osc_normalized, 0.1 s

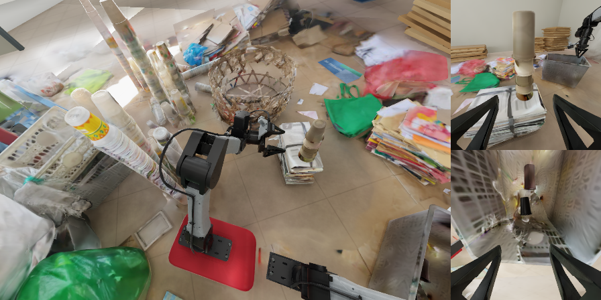R 39 -609 282, 0 6 -100, -33 -94 -6, 77. L 433 -34 358, 14 -98 -13, -99 -14 1, 87. Camera 42 0 948, 44 26 -86, 29 -95 -14

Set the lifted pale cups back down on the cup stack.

[-0.001, 0.005, 0.018, 0.007, 0.000, 0.000, -0.59, 0.000, 0.000, 0.000, 0.000, 0.000, 0.000, -0.79]
